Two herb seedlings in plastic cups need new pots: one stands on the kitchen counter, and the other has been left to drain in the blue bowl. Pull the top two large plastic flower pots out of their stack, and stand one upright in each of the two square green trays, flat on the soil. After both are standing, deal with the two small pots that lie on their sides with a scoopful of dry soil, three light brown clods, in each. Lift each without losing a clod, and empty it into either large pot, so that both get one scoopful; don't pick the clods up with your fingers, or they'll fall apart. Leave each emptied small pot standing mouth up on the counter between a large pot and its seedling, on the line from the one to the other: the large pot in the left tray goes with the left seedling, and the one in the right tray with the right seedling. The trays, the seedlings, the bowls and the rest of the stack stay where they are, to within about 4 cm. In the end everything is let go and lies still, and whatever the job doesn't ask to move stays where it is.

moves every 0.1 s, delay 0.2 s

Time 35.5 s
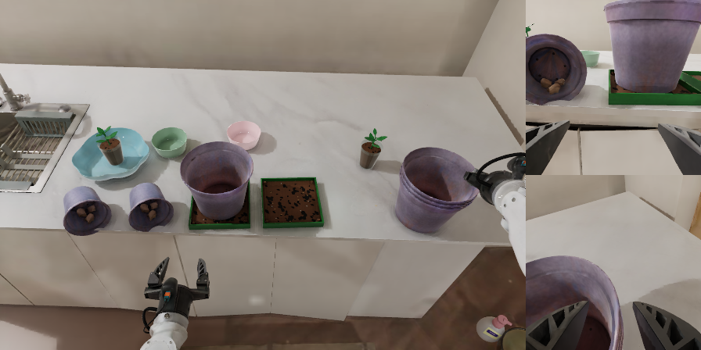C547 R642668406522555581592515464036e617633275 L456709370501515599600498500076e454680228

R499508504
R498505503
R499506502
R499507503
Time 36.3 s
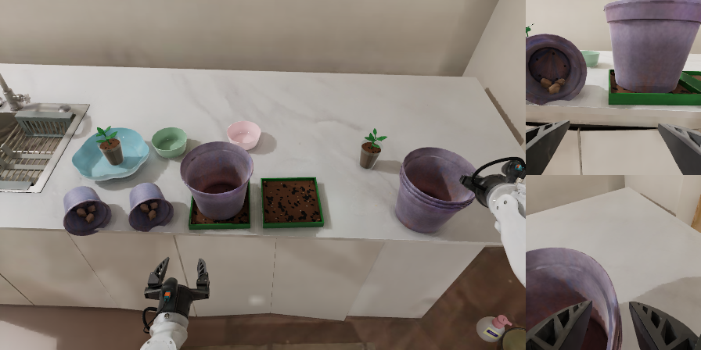C547 R643674408522555580592515464025e616635278 L456709370501515599600498500076e454680228

hold
hold
hold
hold
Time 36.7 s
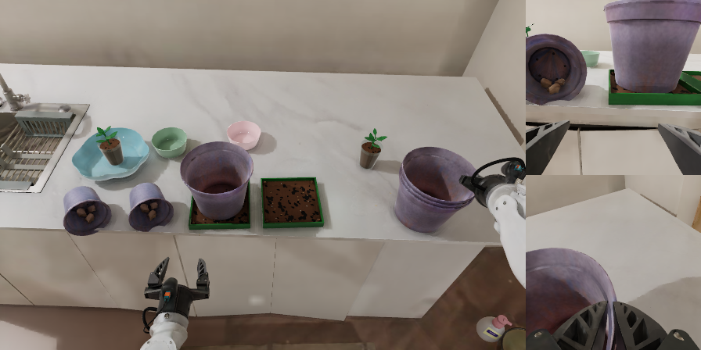C547 R643674408522555581592516464004e616635278 L456709370501515599600498500076e454680228

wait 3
R499495500
R499489500
R500476500
R502464501
R502450502
R501444502
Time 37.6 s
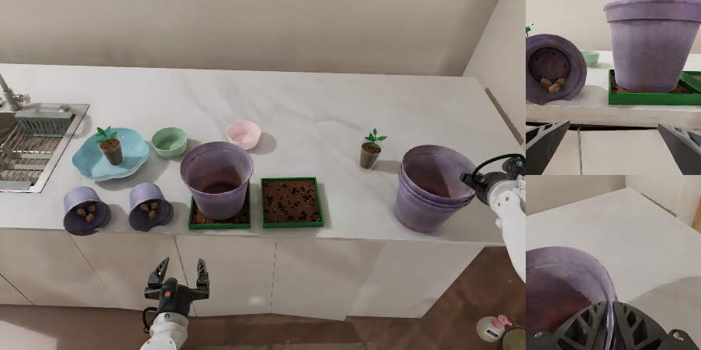C547 R642669408522556580592515464004e616634278 L456709370501515599600498500076e454680228

R501437502
R501436502
R501441502
R500447503
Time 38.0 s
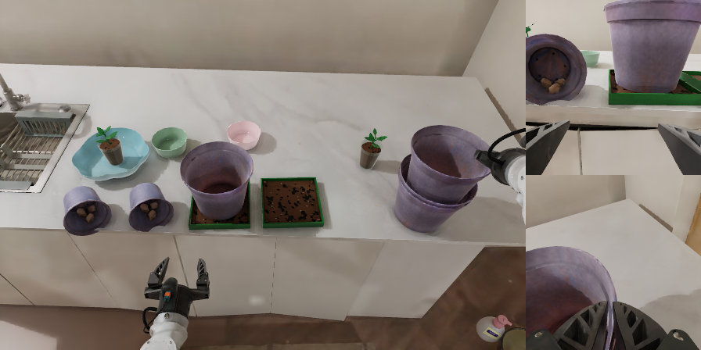C547 R642650407522556579592514464003e617630279 L456709370501515599600498500076e454680228

R499468502
R499484502
R500497501
R500498501
